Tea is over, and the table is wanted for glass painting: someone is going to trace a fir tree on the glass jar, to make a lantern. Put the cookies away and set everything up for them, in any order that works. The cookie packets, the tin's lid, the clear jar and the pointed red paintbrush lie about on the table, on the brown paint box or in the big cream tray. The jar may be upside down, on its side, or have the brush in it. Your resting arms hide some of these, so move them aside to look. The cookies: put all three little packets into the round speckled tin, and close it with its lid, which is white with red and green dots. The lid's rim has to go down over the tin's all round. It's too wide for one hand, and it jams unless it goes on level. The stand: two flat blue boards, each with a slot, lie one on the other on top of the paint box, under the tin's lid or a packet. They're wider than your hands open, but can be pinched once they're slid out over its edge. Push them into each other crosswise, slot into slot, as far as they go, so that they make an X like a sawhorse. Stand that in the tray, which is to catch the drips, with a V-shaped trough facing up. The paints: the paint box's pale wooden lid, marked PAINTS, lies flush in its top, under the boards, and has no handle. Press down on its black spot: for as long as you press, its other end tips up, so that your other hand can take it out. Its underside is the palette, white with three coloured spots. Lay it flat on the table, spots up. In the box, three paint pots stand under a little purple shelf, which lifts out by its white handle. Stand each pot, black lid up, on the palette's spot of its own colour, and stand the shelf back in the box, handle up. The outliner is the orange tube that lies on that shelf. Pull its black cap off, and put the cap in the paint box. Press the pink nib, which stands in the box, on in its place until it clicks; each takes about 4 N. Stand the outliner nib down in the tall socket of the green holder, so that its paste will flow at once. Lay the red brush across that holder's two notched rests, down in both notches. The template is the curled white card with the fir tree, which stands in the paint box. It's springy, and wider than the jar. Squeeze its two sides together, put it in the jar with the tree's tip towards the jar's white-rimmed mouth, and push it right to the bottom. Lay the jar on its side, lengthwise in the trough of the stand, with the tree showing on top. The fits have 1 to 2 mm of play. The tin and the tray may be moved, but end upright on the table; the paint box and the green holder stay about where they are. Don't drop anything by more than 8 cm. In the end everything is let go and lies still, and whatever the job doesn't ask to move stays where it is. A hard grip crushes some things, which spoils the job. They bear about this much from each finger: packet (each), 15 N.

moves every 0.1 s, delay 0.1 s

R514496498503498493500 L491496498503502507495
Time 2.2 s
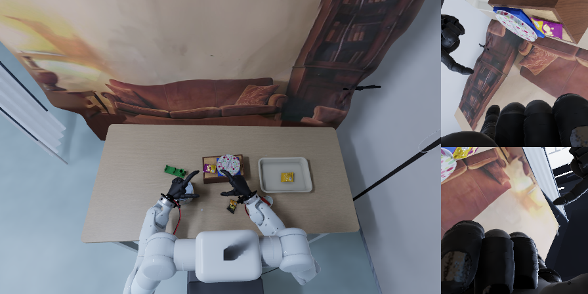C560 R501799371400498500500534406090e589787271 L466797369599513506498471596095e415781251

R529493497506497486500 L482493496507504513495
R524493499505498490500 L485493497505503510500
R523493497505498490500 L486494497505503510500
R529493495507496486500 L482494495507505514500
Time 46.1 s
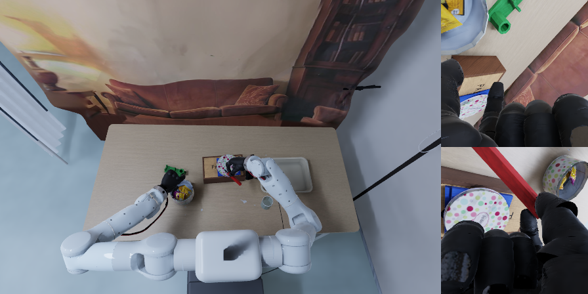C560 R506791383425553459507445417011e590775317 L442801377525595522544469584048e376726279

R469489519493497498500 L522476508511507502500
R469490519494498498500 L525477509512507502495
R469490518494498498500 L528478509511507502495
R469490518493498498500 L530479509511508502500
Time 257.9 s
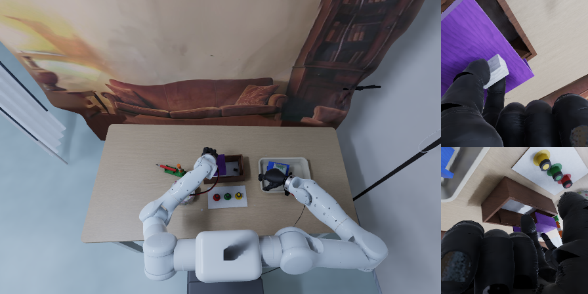C560 R557801369432568472526487404043e631736279 L487813409527595488493514599011e425772321

R517507501503496498500
R517508502503497498500
R514506502503498498500
R511505501502499498500
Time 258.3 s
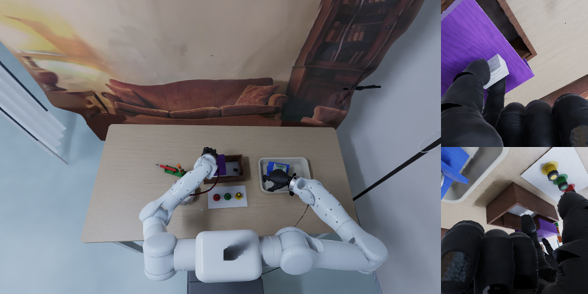C560 R562803369436571472531491405043e630737278 L487813409527595488493514599011e425772321

R510504501
R509503501501499499500
R509503501502499499500
R508504501502499499500
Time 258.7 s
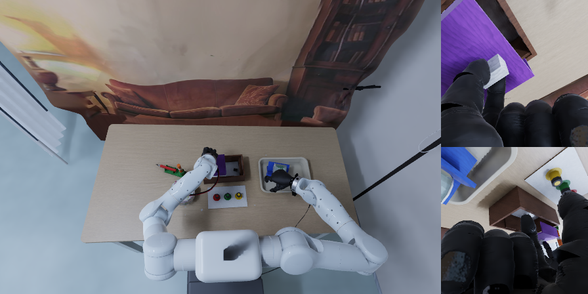C560 R565804369438573472533492406043e630737277 L487813409527595488493514599011e425772321

R507504501501499499500
R505502501
R503500502
R501499502
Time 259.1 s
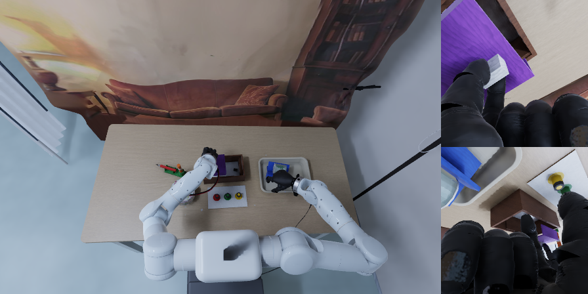C560 R567805369439574472534493406043e630737277 L487813409527595488493514599011e425772321

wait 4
L500500501496500499493
L500501503493500498493
L499501505494500498493
L499504504496500498493
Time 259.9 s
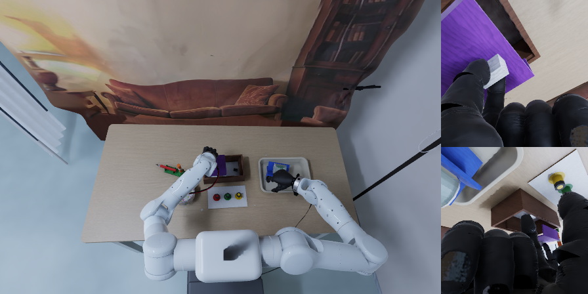C560 R567805369439574472534493406043e630737277 L487814410529594481494521598011e426772323

L499506502
L499507501
L500507499
L500506499
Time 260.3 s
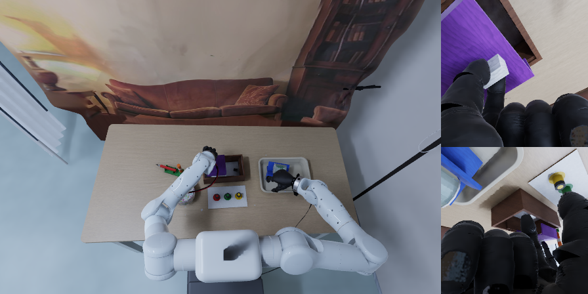C560 R567805369439574472534493406043e630737277 L487816410531593480494523597011e427771323

L500504502
L499503504
L500504501503500500493
L500505498506500500493
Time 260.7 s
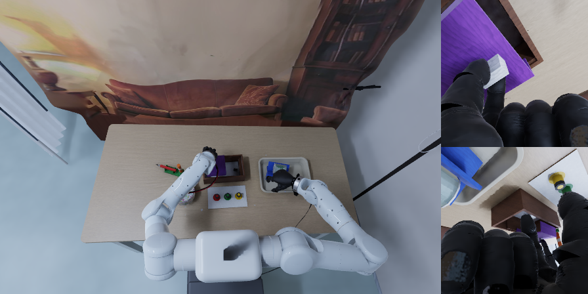C560 R567805369439574472534493406043e630737277 L487818411531593482494521598011e427772322

L499507496507500501493
L499507497505500501493
L500507497504500500493
L499507497503500500493
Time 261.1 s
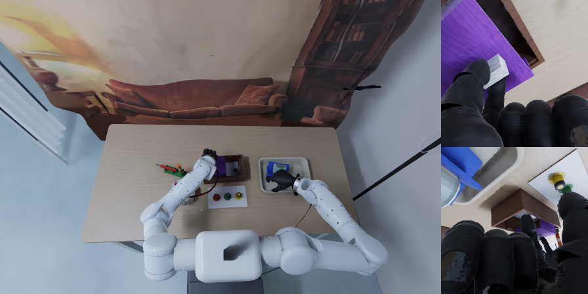C560 R567805369439574472534493406043e630737277 L488820410530595489494513599011e426774319

L499506498
L499505499
L498506500
L499508499
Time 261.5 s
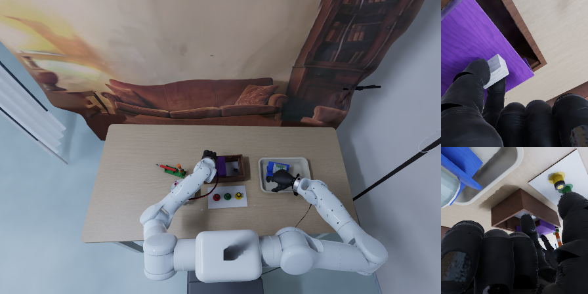C560 R567805369439574472534493406043e630737277 L487822410530595491494511599011e425775318

L499509499
L500508500
L500508500
L500508499
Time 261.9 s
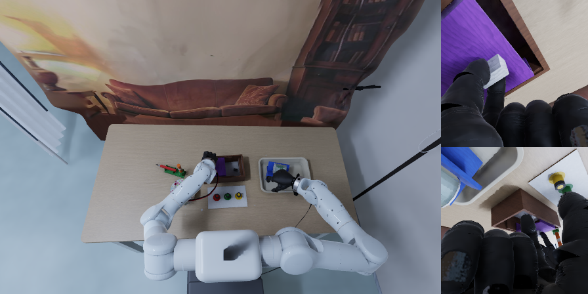C560 R567805369439574472534493406043e630737277 L487825410530595491494511599011e426776317

L500508499
L500508499
L500508500
L499508499
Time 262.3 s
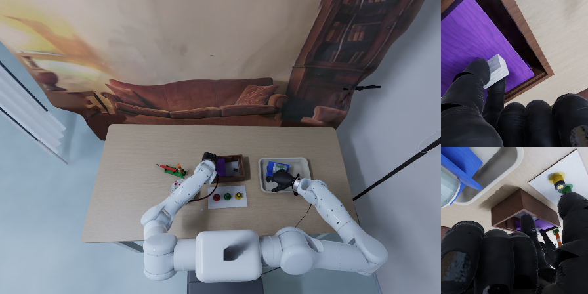C560 R567805369439574472534493406043e630737277 L487828410530595491494512599011e426777317

L499508499
L500508500
L500508500
L500508499
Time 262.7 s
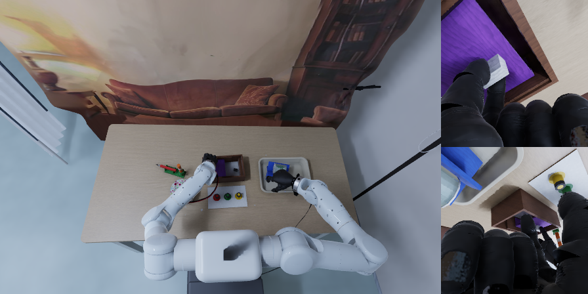C560 R567805369439574472534493406043e630737277 L487831410530595491494511599011e427777316

L499508499
L500505499
hold
hold
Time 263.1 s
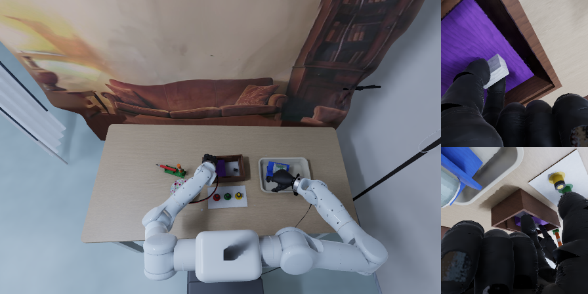C560 R567805369439574472534493406043e630737277 L487833410530595491494511599011e427777316

hold
L500501499500500500524
L500501499500500500524
L500501499500500500516
hold
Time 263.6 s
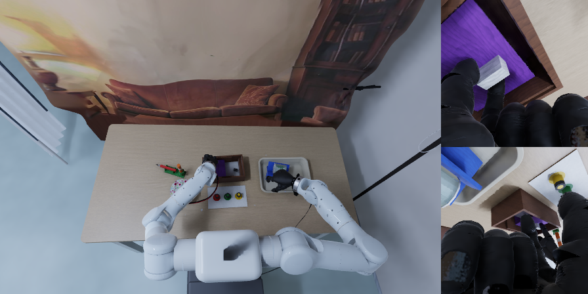C560 R567805369439574472534493406043e630737277 L487833410530595491494511599028e427778316

hold
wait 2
L499486500
L500473501
L499464503
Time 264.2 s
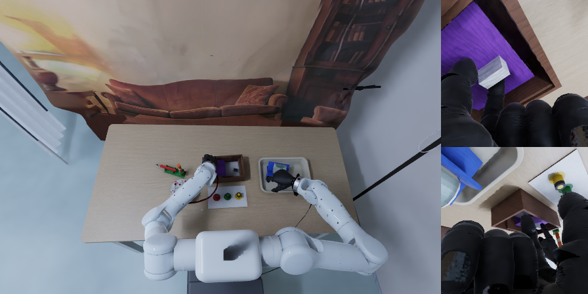C560 R567805369439574472534493406043e630737277 L487829409529595490494512599029e426777316

L497463501
L490466495
L485466491
L478468486
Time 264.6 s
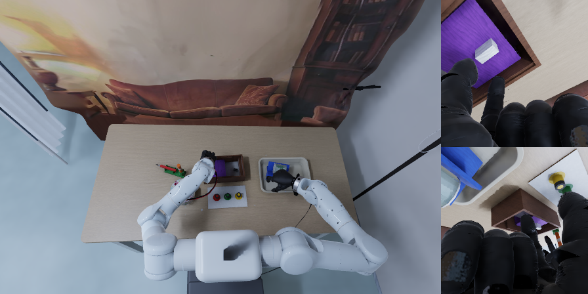C560 R567805369439574472534493406043e630737277 L484816407530595490494512599029e420774316

L475470482
L484482488
L496493497
hold
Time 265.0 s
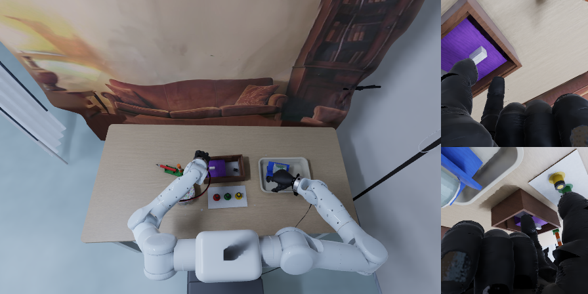C560 R567805369439574472534493406043e630737277 L478808402530595491494511599029e414772314

hold
hold
hold
hold
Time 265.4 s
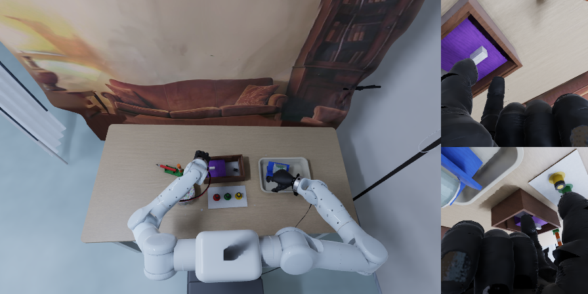C560 R567805369439574472534493406043e630737277 L478808402530595491494511599029e414772313

hold
hold
hold
hold
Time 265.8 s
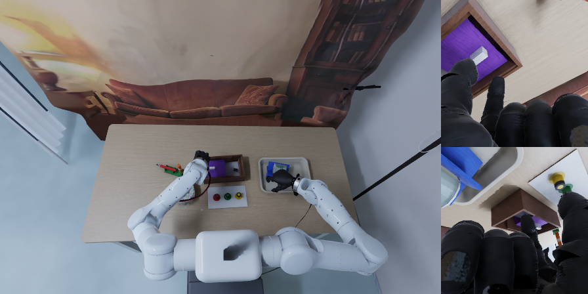C560 R567805369439574472534493406043e630737277 L478808402530595491494511599029e414772313

hold
hold
hold
hold
